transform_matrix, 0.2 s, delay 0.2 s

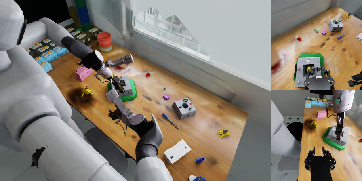R 252 -101 93, 9 82 -56, 99 -5 9, 33. L 387 -18 86, 39 -28 -88, -56 -83 1, 41. Camera 49 -447 735, 45 43 -78, 69 -73 0
right matrix: -0.045 0.995 0.093 0.252 0.569 -0.051 0.820 -0.101 0.821 0.090 -0.564 0.093; gripper: 0.033
left matrix: 0.731 -0.556 0.395 0.387 -0.481 -0.831 -0.279 -0.018 0.483 0.014 -0.875 0.086; gripper: 0.041

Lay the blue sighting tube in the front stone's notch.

right matrix: -0.169 0.982 0.081 0.266 0.684 0.058 0.727 -0.152 0.710 0.178 -0.681 0.106
left matrix: 0.716 -0.574 0.398 0.383 -0.495 -0.819 -0.290 0.010 0.493 0.011 -0.870 0.132; gripper: 0.042
